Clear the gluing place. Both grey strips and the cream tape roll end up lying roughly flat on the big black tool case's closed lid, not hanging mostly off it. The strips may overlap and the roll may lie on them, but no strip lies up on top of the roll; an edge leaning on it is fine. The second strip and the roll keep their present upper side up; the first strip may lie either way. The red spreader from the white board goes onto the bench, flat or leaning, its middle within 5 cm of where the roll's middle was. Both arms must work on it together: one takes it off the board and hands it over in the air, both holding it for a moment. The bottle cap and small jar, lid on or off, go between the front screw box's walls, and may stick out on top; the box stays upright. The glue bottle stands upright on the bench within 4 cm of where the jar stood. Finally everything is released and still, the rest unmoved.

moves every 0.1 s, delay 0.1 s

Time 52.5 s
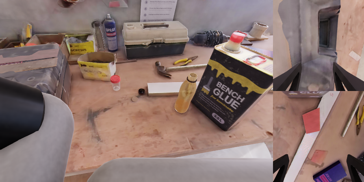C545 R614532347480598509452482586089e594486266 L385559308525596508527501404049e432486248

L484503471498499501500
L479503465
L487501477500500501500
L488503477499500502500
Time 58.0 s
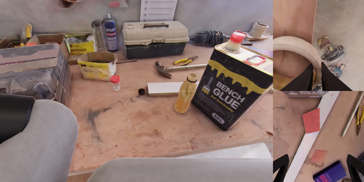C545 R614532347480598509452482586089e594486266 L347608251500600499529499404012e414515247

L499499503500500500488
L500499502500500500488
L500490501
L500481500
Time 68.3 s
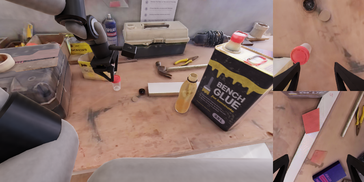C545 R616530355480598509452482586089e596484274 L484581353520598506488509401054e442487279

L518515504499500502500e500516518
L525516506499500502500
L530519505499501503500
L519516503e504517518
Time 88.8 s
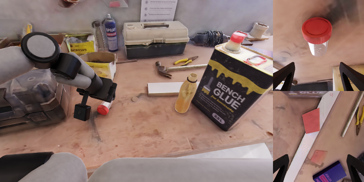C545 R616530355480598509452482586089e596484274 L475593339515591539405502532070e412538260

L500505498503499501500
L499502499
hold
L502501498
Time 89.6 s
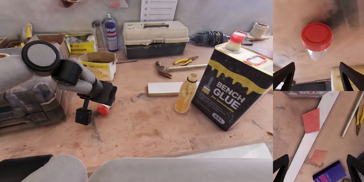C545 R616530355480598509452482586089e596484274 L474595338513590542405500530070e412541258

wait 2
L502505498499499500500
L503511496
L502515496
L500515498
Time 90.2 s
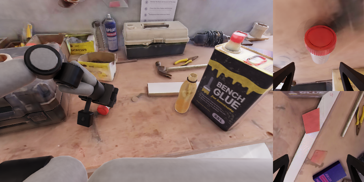C545 R616530355480598509452482586089e596484274 L475597337514589542404501530070e411542258

L500514499
L501516497
L501517498
L501516498
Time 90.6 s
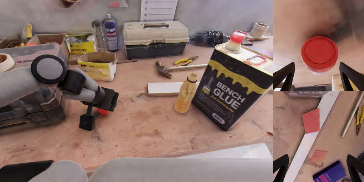C545 R616530355480598509452482586089e596484274 L475602338513589543404500529070e412543258

L500510498499500501460
L500504498499500501460
L500501499499500500460
L500501499499500500461
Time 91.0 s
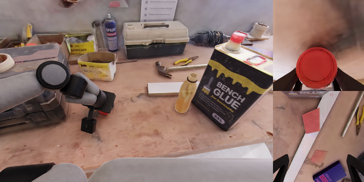C545 R616530355480598509452482586089e596484274 L475605337513589543404500529040e412544258

L499501500500500500461
L499501500500500500461
L500492499
L500483499
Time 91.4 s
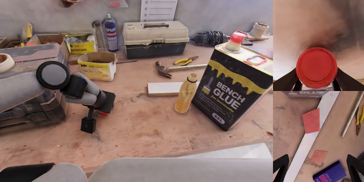C545 R616530355480598509452482586089e596484274 L475606337513589543404500529040e412544258

L500476500
L498473504
L498481504
L499491503
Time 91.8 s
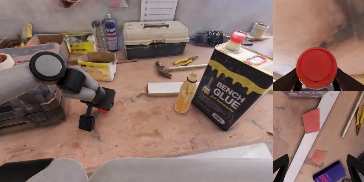C545 R616530355480598509452482586089e596484274 L476600336514590541405501530040e412543258

L498496502
L499496502
L499496502
L498496502
L499496502
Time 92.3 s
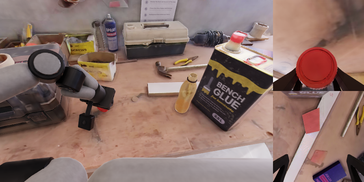C545 R616530355480598509452482586089e596484274 L476599336513590541405500530040e411542258

L499496501
L500497501
hold
hold
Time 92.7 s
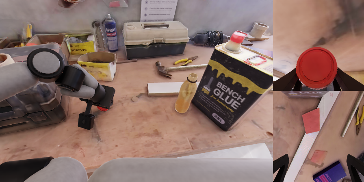C545 R616530355480598509452482586089e596484274 L476598336513590542405500530040e412541258

hold
L498489508498501499490
L497480516495502498490
L496470532495501497490
L496470539495500498490
L494470545497498499490
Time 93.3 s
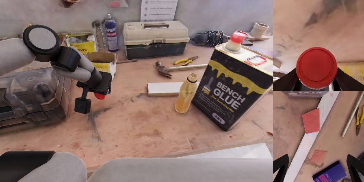C545 R616530355480598509452482586089e596484274 L473589346516591538404505529040e414533266

L494472545497497500490
L494478539498493501490
L495482533500491503490
L496484529500490503490
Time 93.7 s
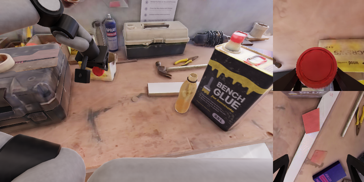C545 R616530355480598509452482586089e596484274 L470578364513592537402505521040e421519278

L493487533501490503490
L494488535502491503490
L495492534502491503490
L497497520501495502490
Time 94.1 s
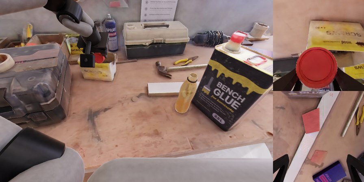C545 R616530355480598509452482586089e596484274 L468572377505591540400502507040e429512285

L497502521501496501490
L495506529501494501490
L497507524500495500490
L502517514499498500490
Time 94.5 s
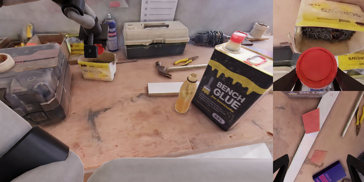C545 R616530355480598509452482586089e596484274 L465570388499590544400499499040e435511291

L500522515500497500490e508513514
L496530513500496500490
L498535506499497500490
L500524502
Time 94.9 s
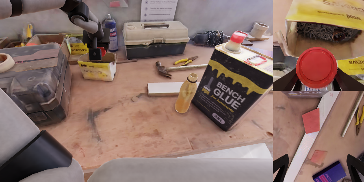C545 R616530355480598509452482586089e596484274 L465577394497590544400500494040e438514296

L500519500
L500518500
L501518500
L502516497
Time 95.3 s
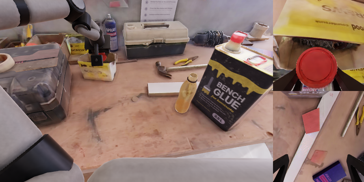C545 R616530355480598509452482586089e596484274 L464584395496590544400499492040e438517297

L503513497
L502510499e502497502
L502511499e503497502
L501512498
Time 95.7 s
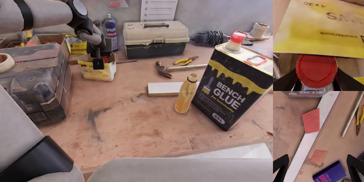C545 R616530355480598509452482586089e596484274 L465588394497590544400500493040e438518298

L501508500
L501511499
L501509498
L501509497499501500517
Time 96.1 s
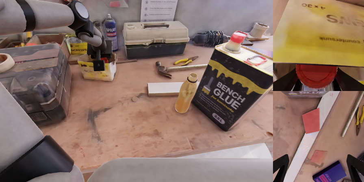C545 R616530355480598509452482586089e596484274 L465589395497589545400500493040e439518298

L501506498499501500517
L500505499500501500516
L501505498
L501505498
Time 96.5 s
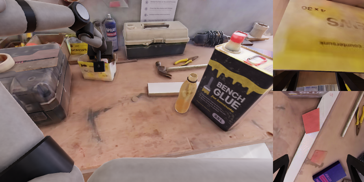C545 R616530355480598509452482586089e596484274 L465590395497589545400500493055e439518298

L501505498
hold
hold
hold
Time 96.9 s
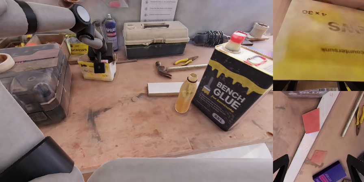C545 R616530355480598509452482586089e596484274 L465591394497590544400500494055e439518298

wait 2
L499483500
L499466500
L501456501
L500454503502500502500
L510465494502503504500
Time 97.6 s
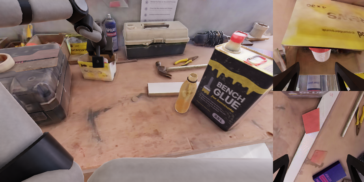C545 R616530355480598509452482586089e596484274 L466582393497590543400499495055e439514297

L521474486502506505500
L518485489501504503500
L517485490502503501505
L523485485502504502505e492498492
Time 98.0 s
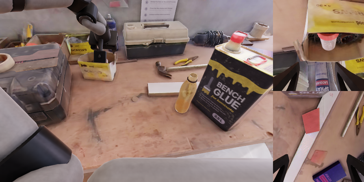C545 R616530355480598509452482586089e596484274 L472575389495589545400494501056e439510294

L530484479502505502500e492498491
L518489488502503500500
L515493488501503500500
L523488486503504499500
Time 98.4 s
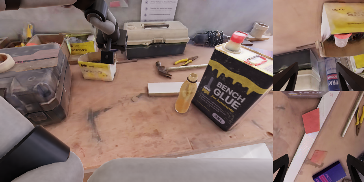C545 R616530355480598509452482586089e596484274 L481571383497588547401493508059e437509292

L531488480503506500500
L519486489503503500500
L517488489503504499500
L524487485504506498500
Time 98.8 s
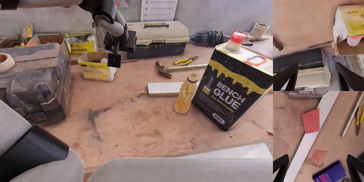C545 R616530355480598509452482586089e596484274 L490569377501587550401493514059e436508290

L532487481504508498500
L519489490503504499500
L519490489502504499500
L525489484503506498500
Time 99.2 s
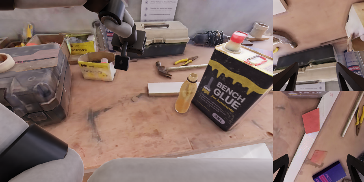C545 R616530355480598509452482586089e596484274 L500566371508585553403495522059e435507288

L532487480503508497500e499500498
L519490489502504498500
L518493488501503498500
L522495484501503499500
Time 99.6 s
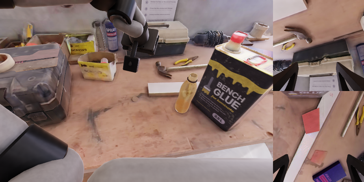C545 R616530355480598509452482586089e596484274 L510562366515582555405497530059e435507288

L530493478501505499500
L519493487501503500500
L519494487501503500500
L525492484501504500500
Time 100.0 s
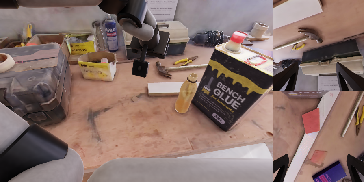C545 R616530355480598509452482586089e596484274 L519561359520581555406500535059e437506288

L531491478501505500500
L518494487
L518495486500503501500
L524494482500504501500
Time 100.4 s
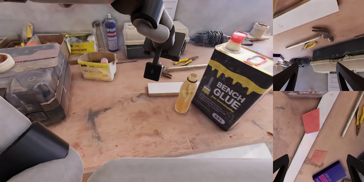C545 R616530355480598509452482586089e596484274 L528559353524581554409500540059e440503289

L531493478500505501500
L519494486e509496504
L516497488500502501500e509498505
L518498487499502500500
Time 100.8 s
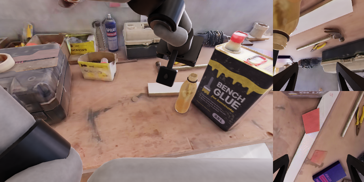C545 R616530355480598509452482586089e596484274 L538558346527581552411500546059e445500290

L520497487499503501500
L516497489499503501500
L513495492
L507495495
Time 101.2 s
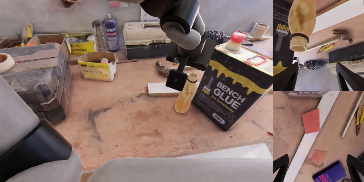C545 R616530355480598509452482586089e596484274 L544559341529582550413501549059e448500292

L506497496500502501500
L506499496499502502500
L507499495499503502500
L507499493499503501500e504501504
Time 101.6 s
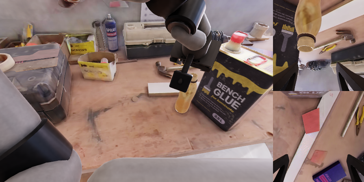C545 R616530355480598509452482586089e596484274 L547559340529583548414500551059e450499292

L508498494e503502504
L507499495499502501500
L504502497
L502499498
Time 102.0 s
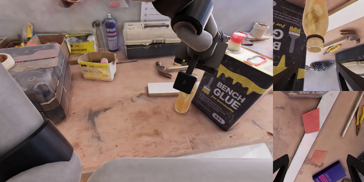C545 R616530355480598509452482586089e596484274 L549559338530583547416500554059e452499293

L501498499
L500497499
L500497499
L501497499
L501497499
L500497500
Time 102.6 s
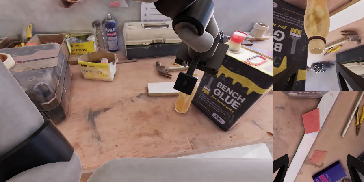C545 R616530355480598509452482586089e596484274 L550559338530583546416500554059e452499294

hold
hold
L501504497499501500500
L503509494
L502513495
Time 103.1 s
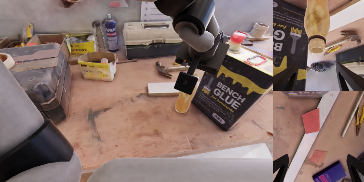C545 R616530355480598509452482586089e596484274 L550559337530584546416500554059e452499294

L501515497
L500515499
L500515500
L500515500
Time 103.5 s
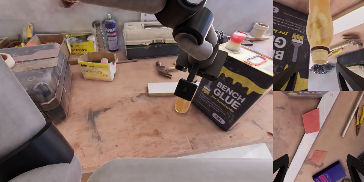C545 R616530355480598509452482586089e596484274 L551564336530584546416500554059e453501295

L501514500e498512507
L501509499500501500460e498510505
L500505500500500500460
L500500500501501500460
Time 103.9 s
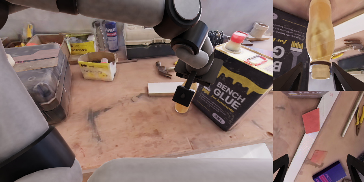C545 R616530355480598509452482586089e596484274 L550569336530584545416501555038e452504297

L500499501501501500471
L500499501501500500470
L500499501501500500470
L500493501
L500487501
L500483499
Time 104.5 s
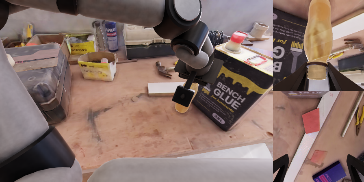C545 R616530355480598509452482586089e596484274 L550569336530584545417500555030e452504297

L500480501
L500486501
L500493502
L500497500
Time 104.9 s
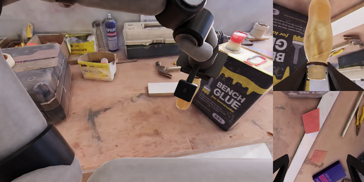C545 R616530355480598509452482586089e596484274 L551564336530584545417500556030e452502296

L500497500
L500497500
L500497500
L500498500
hold
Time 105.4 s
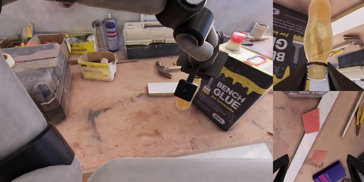C545 R616530355480598509452482586089e596484274 L551564336530584545417500555030e452502295

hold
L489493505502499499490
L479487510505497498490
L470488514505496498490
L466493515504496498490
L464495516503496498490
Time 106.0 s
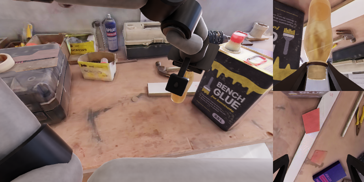C545 R616530355480598509452482586089e596484274 L543559339530581551415499553030e445504292

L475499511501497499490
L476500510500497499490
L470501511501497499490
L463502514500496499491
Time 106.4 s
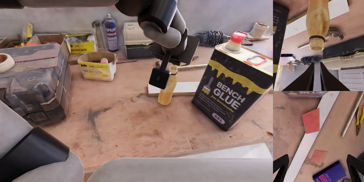C545 R616530355481598509452482586089e596484274 L532556344529579555413498548005e437507288

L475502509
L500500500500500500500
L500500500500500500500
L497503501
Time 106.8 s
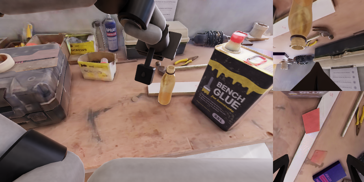C545 R616530355480598509452482586089e596484274 L524556347527578556411498545000e432510284

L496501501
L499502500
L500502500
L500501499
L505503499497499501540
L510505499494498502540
